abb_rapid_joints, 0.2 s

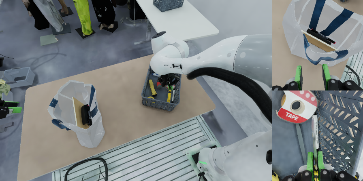R joints 10 9 4 -116 -8 100 56, 458 -327 96, -33 -24 -91, -54 -75 39, 4. L joints -47 -39 47 -125 -7 111 53, 467 381 339, 17 -57 -81, -85 -51 17, 33. Camera 133 20 774, 48 -17 -86, -35 -94 -1
T_ROB_R: MoveAbsJ [10.5,8.5,4.3,-115.9,-8.2,100.2,56.4], vmax, fine, tool0;
T_ROB_R: g_MoveTo 3.9;
T_ROB_L: MoveAbsJ [-46.7,-39.0,47.1,-125.5,-7.2,111.1,53.3], vmax, fine, tool0;
T_ROB_L: g_MoveTo 32.8;

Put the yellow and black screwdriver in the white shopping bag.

T_ROB_R: MoveAbsJ [11.5,7.6,5.0,-109.5,-7.3,92.5,56.5], vmax, fine, tool0;
T_ROB_R: g_MoveTo 0.3;
T_ROB_L: g_MoveTo 32.9;
